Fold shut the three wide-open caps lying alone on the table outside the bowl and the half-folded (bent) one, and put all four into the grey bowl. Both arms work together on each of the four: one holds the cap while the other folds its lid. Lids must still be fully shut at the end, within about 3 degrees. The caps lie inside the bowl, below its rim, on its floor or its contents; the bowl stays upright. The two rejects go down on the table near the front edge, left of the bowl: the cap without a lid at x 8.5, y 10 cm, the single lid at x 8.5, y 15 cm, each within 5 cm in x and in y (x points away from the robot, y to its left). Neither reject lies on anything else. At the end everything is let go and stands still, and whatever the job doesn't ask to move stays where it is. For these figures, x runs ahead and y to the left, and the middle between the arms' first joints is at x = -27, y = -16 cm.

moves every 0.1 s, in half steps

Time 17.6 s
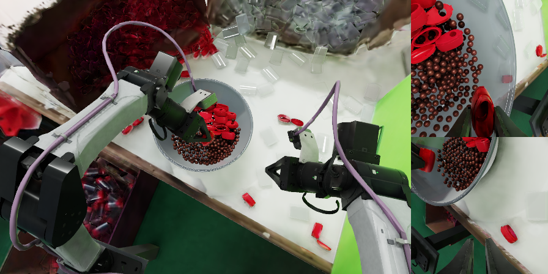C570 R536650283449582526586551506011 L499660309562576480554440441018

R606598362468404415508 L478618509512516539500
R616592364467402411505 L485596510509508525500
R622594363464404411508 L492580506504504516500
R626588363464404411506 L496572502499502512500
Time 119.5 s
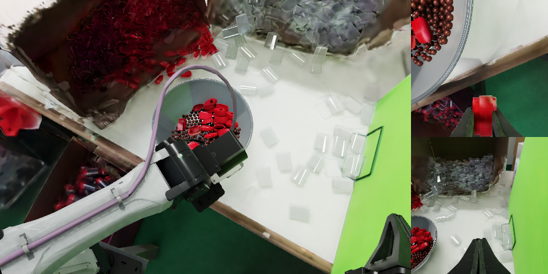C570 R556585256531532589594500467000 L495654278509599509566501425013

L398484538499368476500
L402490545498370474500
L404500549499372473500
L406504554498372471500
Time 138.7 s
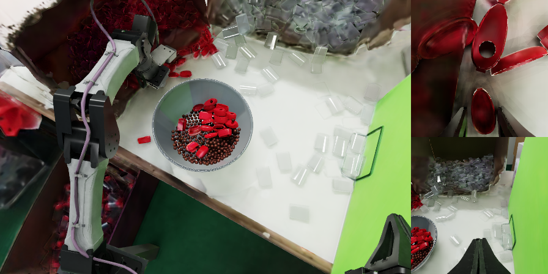C570 R556585256531532590594500467000 L461688368512598517585499448025

L495496507
L495496507
L494496506
L494496506
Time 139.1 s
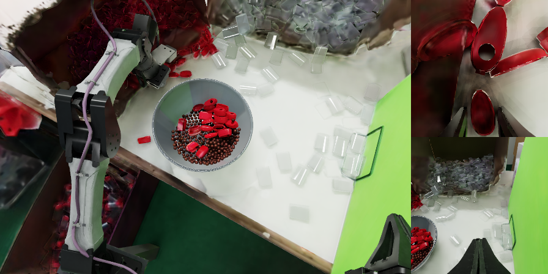C570 R556585256531532590594500467000 L461688368512598517585498448025

L494496506
L494496506
L494496506
L494496506
L494496506
L494496506
L494496506
L494496506
L494496506
L497496504
L499496503
L499496503501500502494
L499496503501500502494
L500496500501500502489
L501496497501500502490
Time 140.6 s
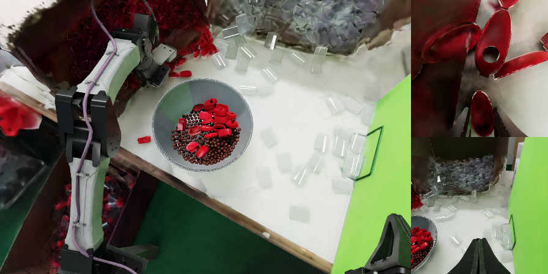C570 R556585256531532590594500467000 L461688369511598518586499448018

L503496496500500500491
L503496496500500500494
L503496496500500500494
L501496497500500500504
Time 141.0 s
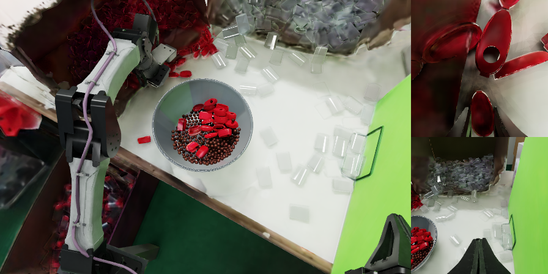C570 R556585256531532590594500467000 L461688369511598518586500449018

L501496497
L501496497
L503496496
L503496496
L501496497
L503496496
L501496497
L501496497
L501496497
L501496497
L503496496
L501496497
L496486493
L493476490
L478454475
L464432462
L443414435
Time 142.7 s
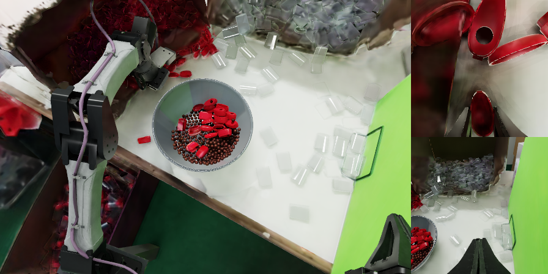C570 R556585256531532590594500467000 L459688364511598515586498449018

L431396426
L417390417511502499500
L419386421520502496500
L435404421525504496500
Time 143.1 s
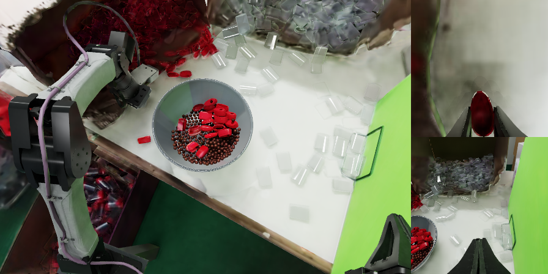C570 R556585256531532590594500467000 L447683344509599507587495450017

L446424424527504495500
L464452437527506495500
L472470447525506496500
L481480469526504498500
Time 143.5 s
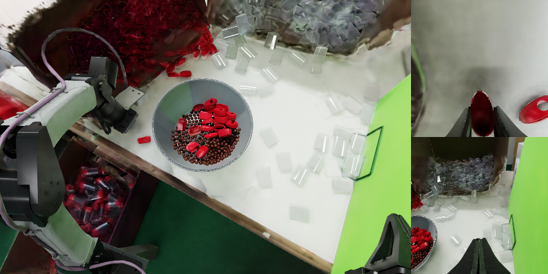C570 R556585256531532590594500467000 L441684326510599507586495450017

L488482486528504497500
L494478510528502497500
L493476526528502497500
L496470539526502498500
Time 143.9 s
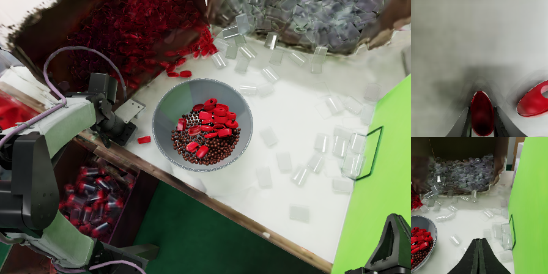C570 R556585256531532590594500467000 L441688321511599509586495449017

L495474537523502497500
L495480532520502499500
L493486526515502499500
L493488522513500500500
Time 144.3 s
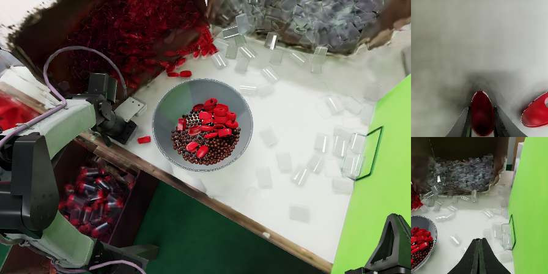C570 R556585256531532590594500467000 L441688323511598513586497448017

L493490517512500501500
L493490517511500499507
L492490515509500500500
L494490514509500500500
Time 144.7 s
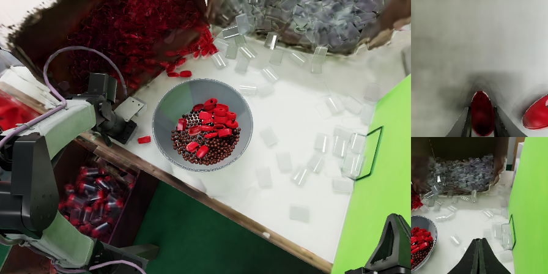C570 R556585256531532590594500467000 L441688323511598514586497448018

L493490513509500500500
L493490513509500500500
L493490513509500500515
L493490513509500500515
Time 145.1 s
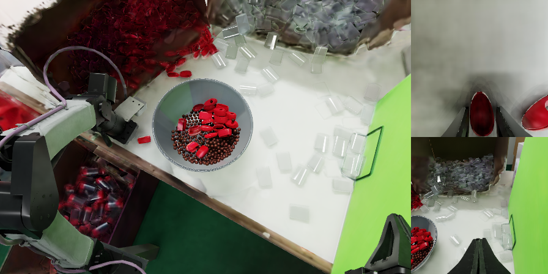C570 R556585256531532590594500467000 L442688324512598515586497448027

L492490511507500501510
L490490510
L490492507
L490492507
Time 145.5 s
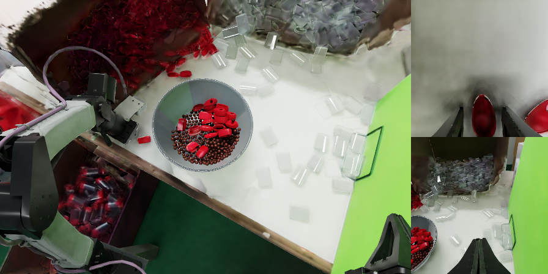C570 R556585256531532590594500467000 L441688324512598517585498448032

L491492505
L495492503
L496492502
L499492503
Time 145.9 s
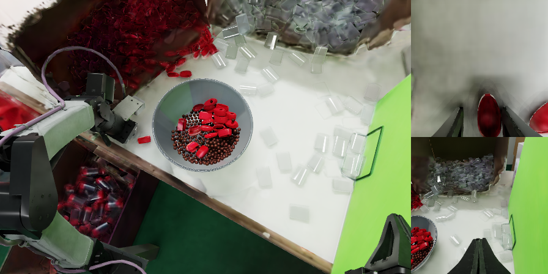C570 R556585256531532590594500467000 L440688325512598517586499448032

L501492502
L502490504
L503490505
L503490505
L503492505
L503492505
L503492505
L503492505
L503492505
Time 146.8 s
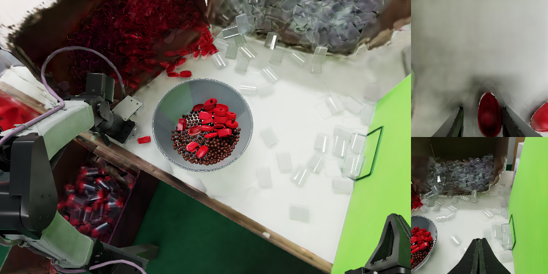C570 R556585256531532590594500467000 L440688325511598517586499448032

L503492505
L503492505
L503494505
L502498504
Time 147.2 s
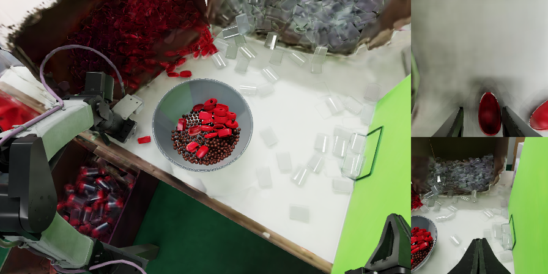C570 R556585256531532590594500467000 L440687325511598518586500448032

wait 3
L502494499
L501486497
L500466496
L499450494
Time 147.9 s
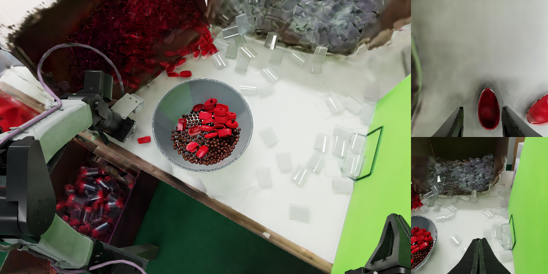C570 R556585256531532590594500467000 L440684325511598519586500448032

L491426496500500500512
L481410494497500499512
L469400494496500500517
L460396489493500499512
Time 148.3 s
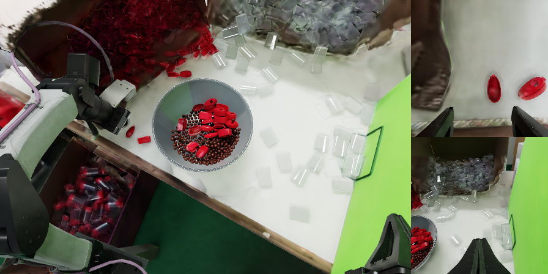C570 R556585256531532590594500467000 L437668328511597522586502449051

L467402484490502498512
L475410479488504499506
L489438474487504498500
L494460472487504498500
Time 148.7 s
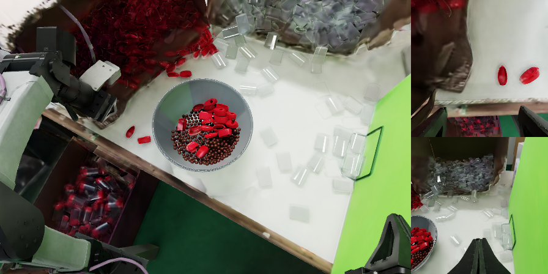C570 R556585256531532590594500467000 L433653329510597523586503449060

L498486474487502498500
L499498480490502498500
L500502487494502497500
L498502492
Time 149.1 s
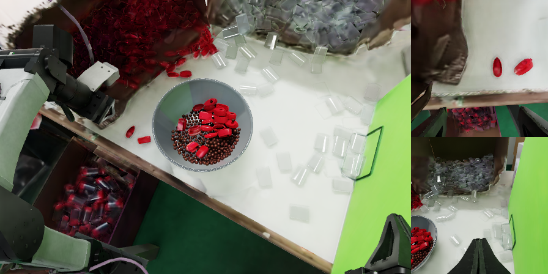C570 R556585256531532590594500467000 L433652327511598519586501448060

L498502496
hold
hold
hold
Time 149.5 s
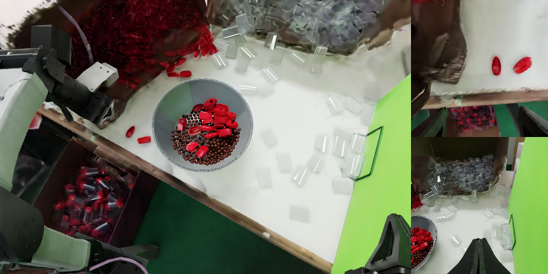C570 R556585256531532590594500467000 L433652326512598519585500448060

hold
hold
hold
R500500500500500500540 L500504500
R500500500500500500540 L500504500
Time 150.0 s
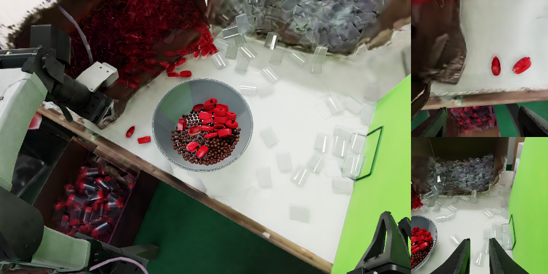C570 R556585256531532590594500467027 L433652326512598519585499448060

R500500500500500500540 L500504500
R500500500500500500521
R500500500500500500513 L500504500
hold
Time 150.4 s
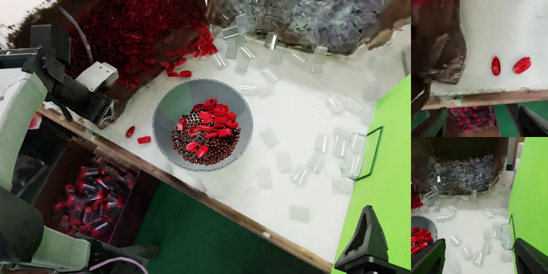C570 R556585256531532590594500467059 L433652326512597519585499448060

hold
hold
hold
hold
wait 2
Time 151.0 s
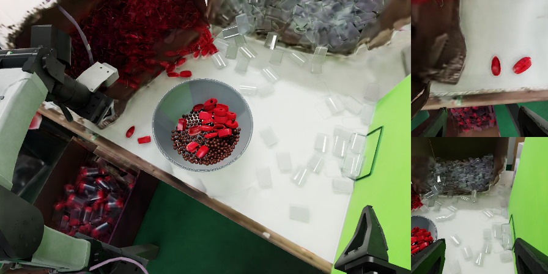C570 R556585256531532590594500467059 L433652326512598518585499448060

hold
hold
hold
hold
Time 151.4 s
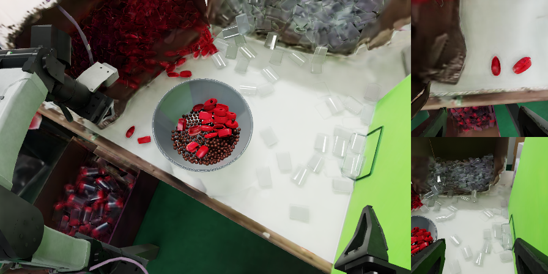C570 R556585256531532590594500467059 L433652326512598518585499448060

hold
hold
hold
hold
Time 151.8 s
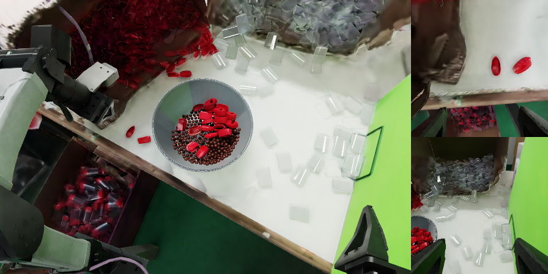C570 R556585256531532590594500467059 L433652326512598518585499448060

hold
hold
hold
hold
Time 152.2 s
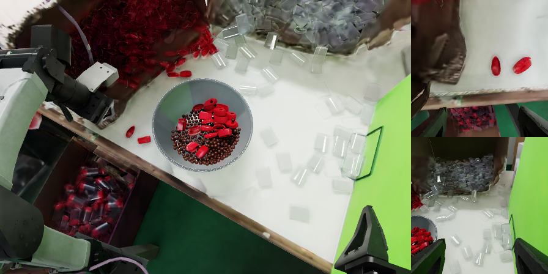C570 R556585256531532590594500467059 L433652326512598518585499448060

done
